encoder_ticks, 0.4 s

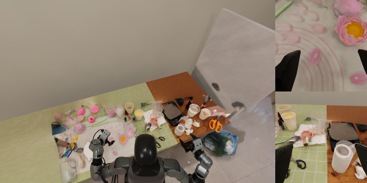R joints 10 -40 -90 -42 53 72 69, 176 -268 236, 87 42 -24, 43 -90 -2, 82. L joints 10 57 52 -35 -12 67 -81, 195 274 104, 53 -40 -74, -58 -81 2, 82. Camera -110 37 1085, 62 3 -78, 4 -100 -1
2159,1590,1019,1566,2646,2872,2831,82,2157,2696,2635,1645,1906,2815,1127,82

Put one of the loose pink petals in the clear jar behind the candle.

2159,1590,1019,1566,2646,2872,2831,82,2103,2884,2372,1811,1934,2701,1169,82
